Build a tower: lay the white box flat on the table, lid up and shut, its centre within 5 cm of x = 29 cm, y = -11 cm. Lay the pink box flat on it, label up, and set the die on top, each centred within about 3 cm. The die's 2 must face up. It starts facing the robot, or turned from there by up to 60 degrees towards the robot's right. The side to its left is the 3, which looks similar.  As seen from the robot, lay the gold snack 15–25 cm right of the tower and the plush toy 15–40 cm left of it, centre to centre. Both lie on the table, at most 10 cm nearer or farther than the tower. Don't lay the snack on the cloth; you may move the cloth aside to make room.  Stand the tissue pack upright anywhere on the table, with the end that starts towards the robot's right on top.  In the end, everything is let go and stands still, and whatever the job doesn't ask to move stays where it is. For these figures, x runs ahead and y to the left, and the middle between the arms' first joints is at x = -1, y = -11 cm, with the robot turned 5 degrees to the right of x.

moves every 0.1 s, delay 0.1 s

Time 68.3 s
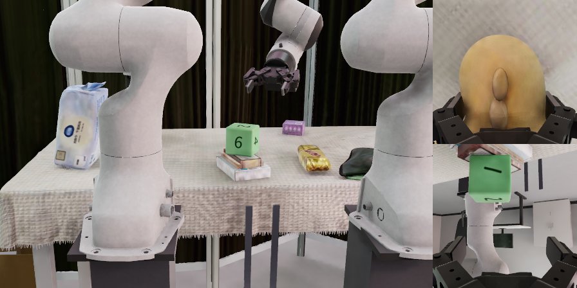C515 R531544548465537414593500462085e587451513 L440582608499600500437500423076e461452512

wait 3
L500477500
L500454500
L500461499
L499488497
L500512499
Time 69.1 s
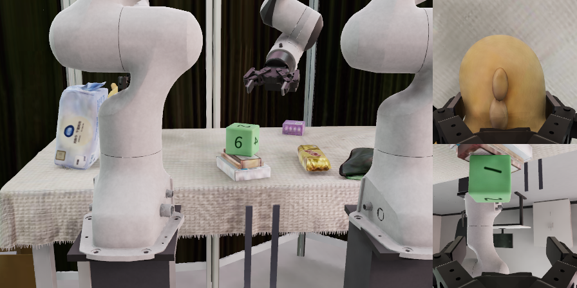C515 R531544548465537414593500462085e587451513 L440568608500600500437500423076e461447507

L500507502
L501495502
L500497500
hold
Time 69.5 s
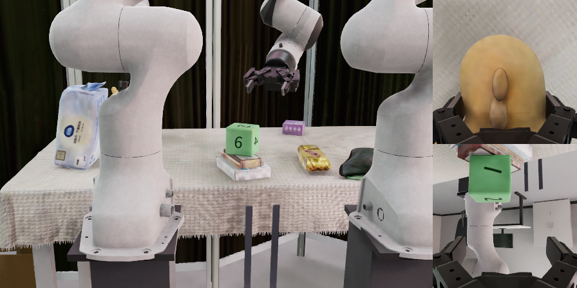C515 R531544548465537414593500462085e587451513 L440571608499600500436500423076e461448508

hold
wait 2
L508500488
L516500475
L519500469
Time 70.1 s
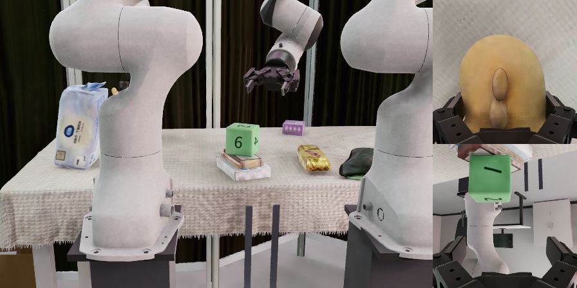C515 R531544548465537414593500462085e587451513 L442571605500600499437499423076e461447506

L517499470
L514500471
L517500468
L513499477
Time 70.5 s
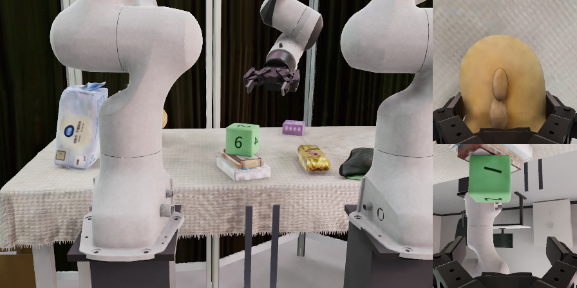C515 R531544548465537414593500462085e587451513 L449571593500600499437499423076e463440499

L511499477
L512500473
L517500465
L513499476
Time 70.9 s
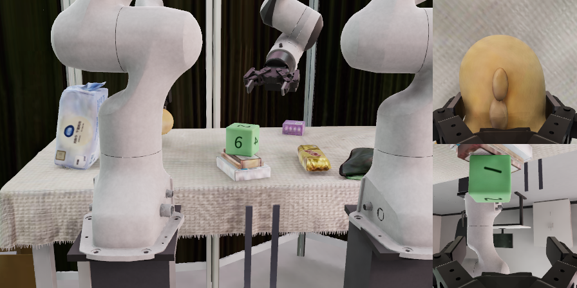C515 R531544548465537414593500462085e587451513 L455571582500600499437499423076e464436491

L509500478
L509500473
L514500464
L511498474
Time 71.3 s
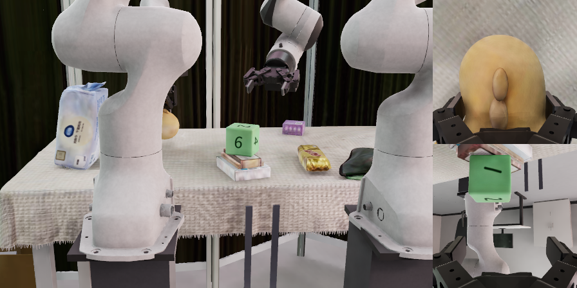C515 R531544548465537414593500462085e587451513 L460572571500600499437499423076e464432484

L507500477
L508501472
L511500463
L508498474
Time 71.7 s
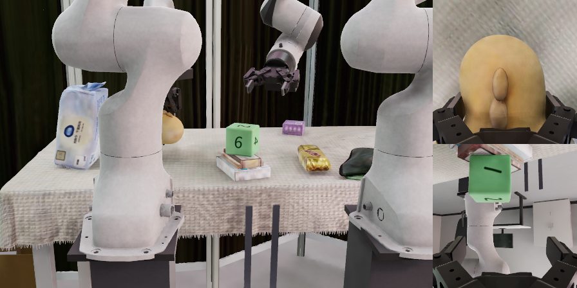C515 R531544548465537414593500462085e587451513 L463572561499600499437499423076e463430477

L504499476
L504501472
L507501462
L505499473
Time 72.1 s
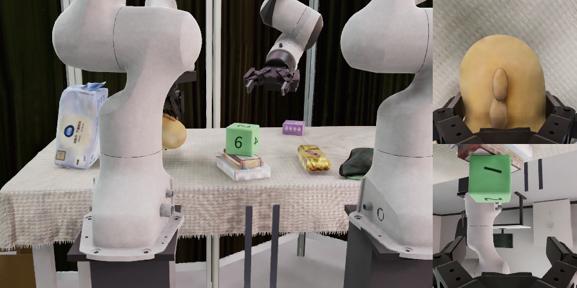C515 R531544548465537414593500462085e587451513 L466572547499600499437499423076e462427467

L503500476
L502502474
L503502469
L502501478
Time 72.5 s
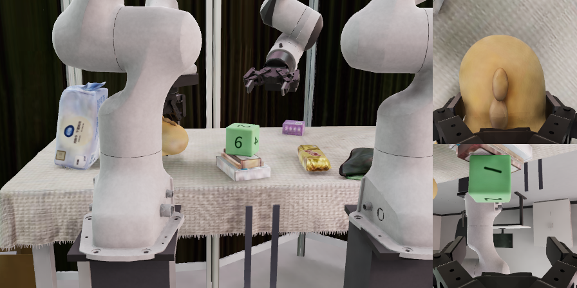C515 R531544548465537414593500462085e587451513 L467573535500600499437499423076e460426459

L501506488
L501511493
L501513493
L501510494
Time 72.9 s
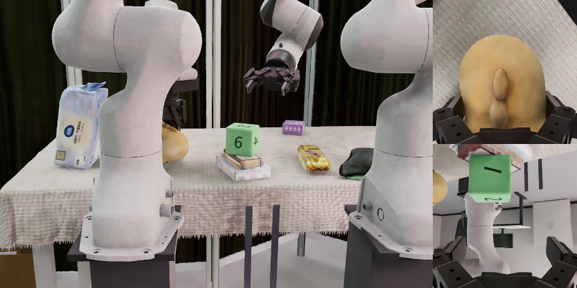C515 R531544548465537414593500462085e587451513 L468575530500600500437500423076e460426456

L500506495
L500506497
L500507499
L500508501
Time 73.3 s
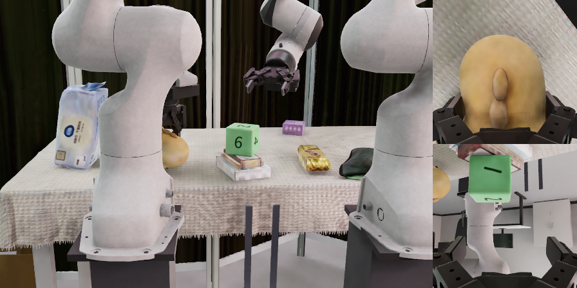C515 R531544548465537414593500462085e587451513 L468578528500600500437500423076e460426459

L500508501
L501505501
L501502500
hold
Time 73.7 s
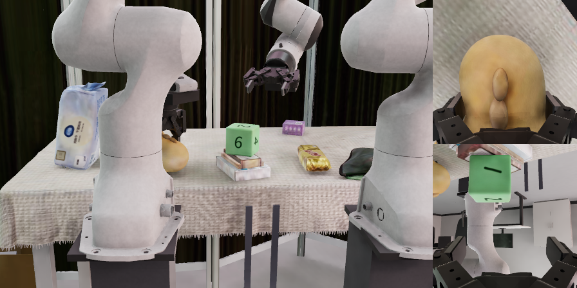C515 R531544548465537414593500462085e587451513 L468581528499600500437500423076e461426463

hold
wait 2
L500500499500500499514
L500500499500500499509
L500500499500500500509
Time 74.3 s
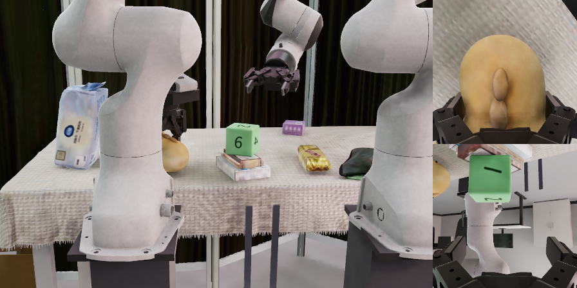C515 R531544548465537414593500462085e587451513 L468581528500600500437500422078e461426463

hold
hold
hold
hold
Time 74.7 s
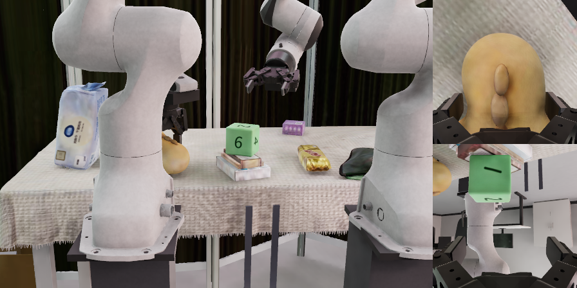C515 R531544548465537414593500462085e587451513 L468581528500600500437500422085e461426463

hold
hold
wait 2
L500488501498500499500
L500477501496500499500
